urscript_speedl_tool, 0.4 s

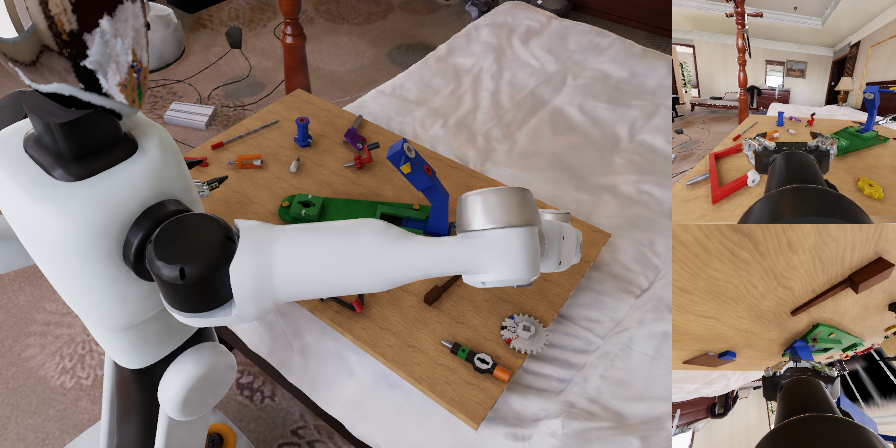R 260 854 875, -39 55 74, -92 -25 -30, 0. L -280 805 1012, 71 13 69, 70 -9 -70, 101. Camera 1003, 0 70 72, 100 0 0

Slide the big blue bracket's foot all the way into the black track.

speedl(in_tool([-0.006, 0.021, 0.014, 0.00, 0.00, 0.00]), a=5) # right
rq_move(255) # right
speedl(in_tool([0.000, 0.000, 0.000, 0.00, 0.00, 0.00]), a=5) # left
rq_move(0) # left
